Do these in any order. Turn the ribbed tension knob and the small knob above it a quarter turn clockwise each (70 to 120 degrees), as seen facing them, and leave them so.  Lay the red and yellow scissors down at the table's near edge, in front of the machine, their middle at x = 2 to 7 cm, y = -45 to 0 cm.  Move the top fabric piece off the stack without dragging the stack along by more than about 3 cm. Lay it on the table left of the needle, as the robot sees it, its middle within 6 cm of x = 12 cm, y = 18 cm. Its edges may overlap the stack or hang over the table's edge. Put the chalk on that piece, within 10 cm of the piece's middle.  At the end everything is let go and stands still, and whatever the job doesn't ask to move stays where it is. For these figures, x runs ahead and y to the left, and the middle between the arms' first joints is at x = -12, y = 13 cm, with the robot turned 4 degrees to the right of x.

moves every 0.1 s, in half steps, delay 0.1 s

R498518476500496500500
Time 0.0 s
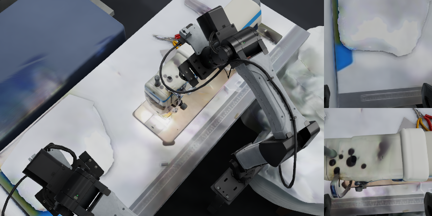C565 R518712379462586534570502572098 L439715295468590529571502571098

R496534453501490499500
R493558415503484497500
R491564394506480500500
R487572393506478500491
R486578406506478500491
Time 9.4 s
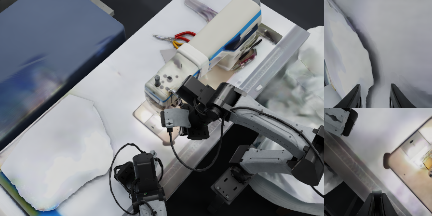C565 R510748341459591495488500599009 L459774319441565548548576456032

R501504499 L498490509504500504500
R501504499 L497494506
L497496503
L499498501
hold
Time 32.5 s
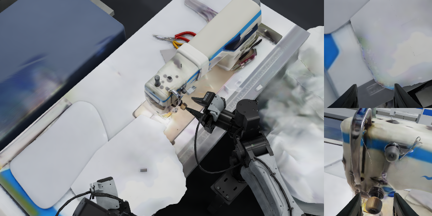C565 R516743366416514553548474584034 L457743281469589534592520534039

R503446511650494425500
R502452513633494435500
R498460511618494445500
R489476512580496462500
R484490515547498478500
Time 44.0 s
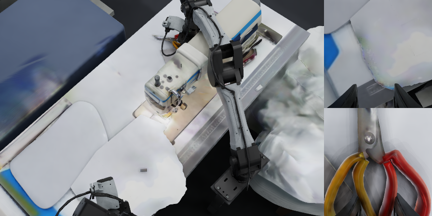C565 R519785451485598514533492594035 L457743281469589534592519534039

R491388522527500506490
R488392522526500507490
R488398522524500509490
R488408519523500507490
R488420519520500508490
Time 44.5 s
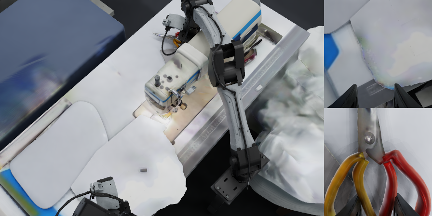C565 R520781451486598517533488594035 L457743281469589534592519534039

R489424517519500506490
R488424519519500506490
R488426519519500506490
R489436517516500506490
R491454513512500505490
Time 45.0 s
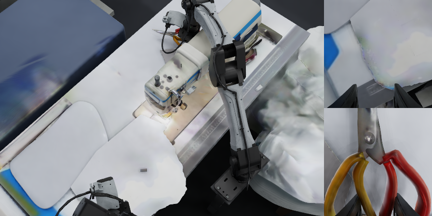C565 R519774452485596522533484593035 L457743281469589534592519534039

R493482507506500503490
R497506500
R500516497
R500516497
R500516497
R501516499
R501516499
R501516499
R501516499
R501514499
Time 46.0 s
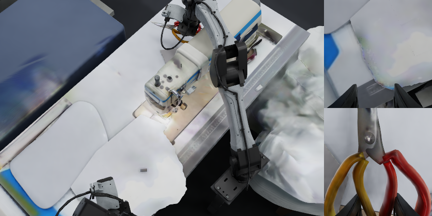C565 R518770454483595526533481592035 L457743281469589534592519534039

R501512499
R501510499
R501510499
R500506500
R500506500
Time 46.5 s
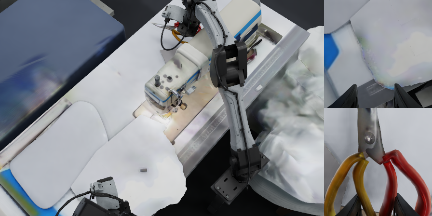C565 R518771453483595525533481592035 L457743281469589534592519534039

R500504500
R494472497508512500490
R487440496520524499490
R477384493537542498490
R467312500555554499490
R466256510575564501490
R475242512581572501490
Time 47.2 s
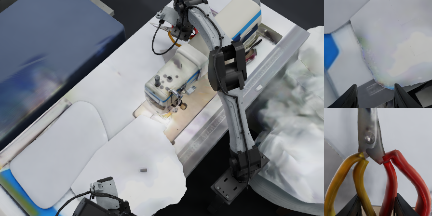C565 R511760449491592539550470582035 L457743281469589534592519534039

R508262491578580501490
R538284473572586501490
R582314440541568508490
R614330414515546516490
R638362390497528521490
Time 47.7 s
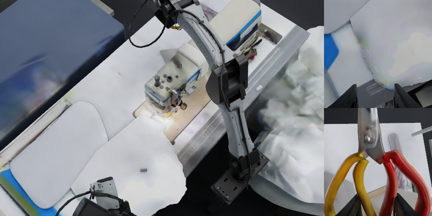C565 R509729444506577564572453550035 L457743281469589534592519534039

R652384379490518526490
R644422363486514528490
R627456356483510528490
R608494361488530525490
R600518367495552520490
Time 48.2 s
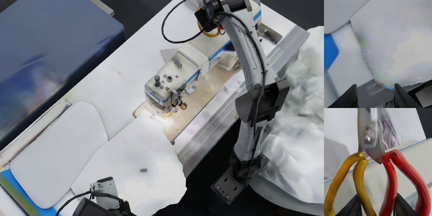C565 R538714421502583555586470542035 L457743281469589534592519534039

R592540373502570518490
R597548382509582517490
R597564399513592512490
R597574415516600509490
R578596438506596511490
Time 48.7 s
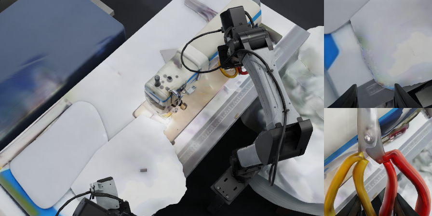C565 R556732390515589542599483500035 L457743281469589534592519534039

R563614455495590514490
R544630478487582518490
R525642490482576519490
R509642502481568521490
R502634507484562521490
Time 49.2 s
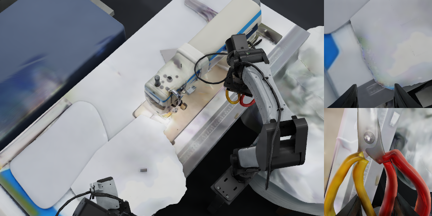C565 R564761380521597515588488454035 L457743281469589534592519534039

R502610510495542512490
R503592511503526506490
R506566511508512500490
R509550511508508497490
R509534511507504495490
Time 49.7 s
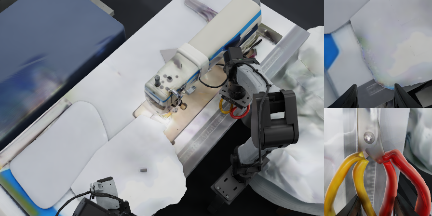C565 R563781381515598508580492440035 L457743281469589534592519534039

R512526508505502494490
R511514502503502494490
R513506498500502494490
R513502495498502493490
R514502491498502493490
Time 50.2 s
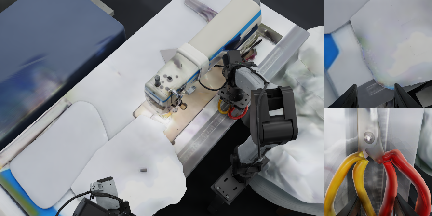C565 R562784382515598511579495439035 L457743281469589534592519534039

R514500491498502493490
R515500489495502493490
R514498491495500493490
R512498492498500493490
R511498494498500493490
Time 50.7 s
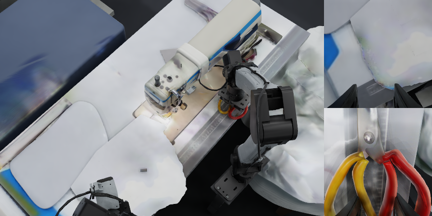C565 R563784382516598511579494439035 L457743281469589534592519534039

R510498495
R506498497
hold
hold
hold
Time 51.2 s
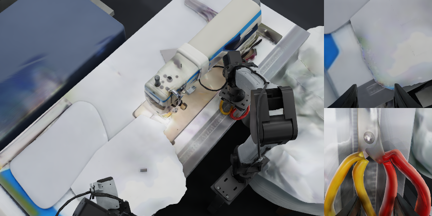C565 R564784382518598510579492439035 L457743281469589534592519534039

hold
hold
R499500501501500501514
R499500501501500501513
R499500501501500501511
hold
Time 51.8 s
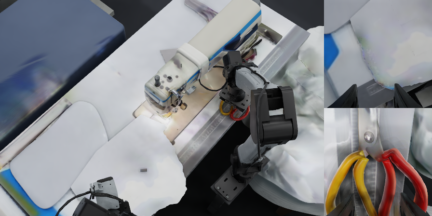C565 R564784382518598510579491439047 L457743281469589534592519534039

hold
hold
R499476501
R499452501
R501420499
R501398499
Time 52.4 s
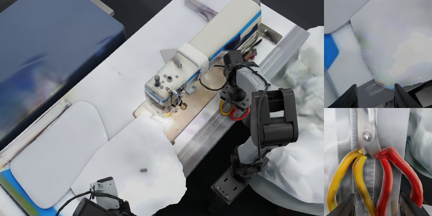C565 R564779382518598511578492438047 L457743281469589534592519534039

R508390488
R513390474492498500500
R514412467489498501500
R510430466489496501500
R503460470489496501500
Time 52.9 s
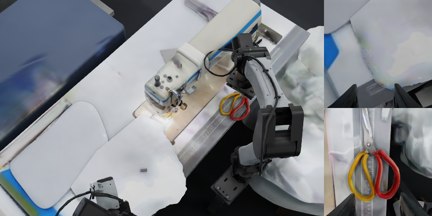C565 R567759382518597514578494437047 L457743281469589534592519534039

R500480479490496502500
R498490487493498502500
R497492494
R496492499
R496492502
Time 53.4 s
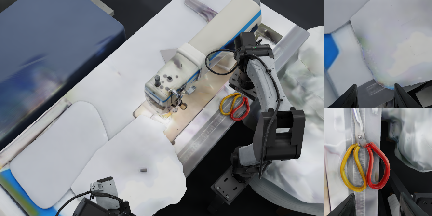C565 R567758379519598510578491438047 L457743281469589534592519534039

R496492504
R494496503
R496500502
R496502499
hold
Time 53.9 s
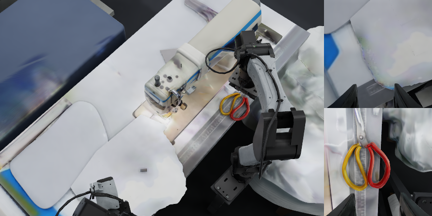C565 R567756379518598510578492438047 L457743281469589534592519534039

hold
hold
hold
hold
hold
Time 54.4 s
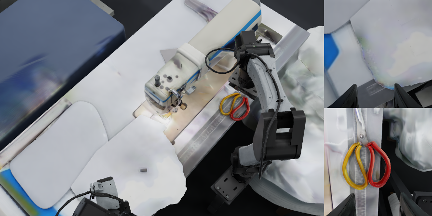C565 R567756379518598510578492438047 L457743281469589534592519534039

hold
hold
hold
hold
hold
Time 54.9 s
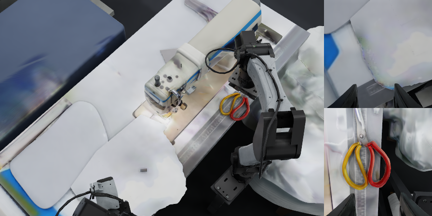C565 R567756379518598510578492438047 L457743281469589534592519534039

hold
hold
hold
hold
hold
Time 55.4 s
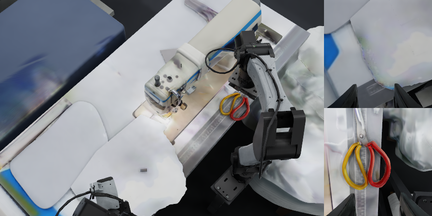C565 R567756379518598510578492438047 L457743281469589534592519534039

done
